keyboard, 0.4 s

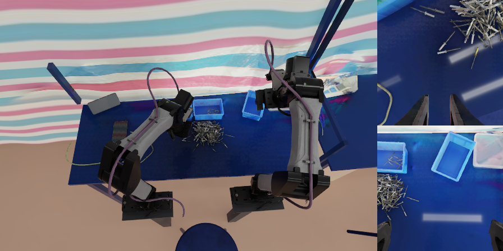R 281 672 466, -5 88 47, 100 1 9, 90. L -58 833 423, 6 98 18, 93 1 -37, 19. Camera 973, -2 88 48, 100 2 0

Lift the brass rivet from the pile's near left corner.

L> d36 f30 s1 k3 e5 j1 x1
